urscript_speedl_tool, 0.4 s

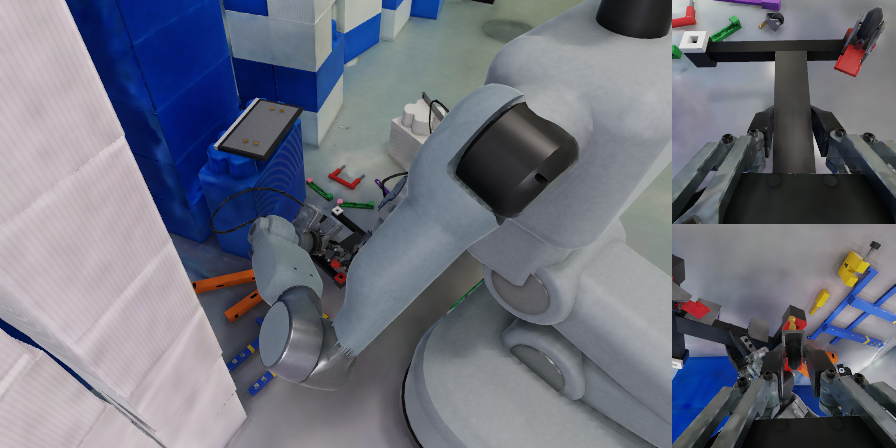R 34 835 606, -45 88 14, -31 0 -95, 22. L 19 897 711, 50 72 48, 68 2 -74, 34. Camera 1000, 0 75 67, 100 0 0

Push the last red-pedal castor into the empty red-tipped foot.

speedl(in_tool([0.026, 0.004, 0.003, -0.01, 0.06, -0.01]), a=5) # right
rq_move(255) # right
speedl(in_tool([0.000, 0.001, 0.001, -0.01, -0.01, 0.00]), a=5) # left
rq_move(255) # left
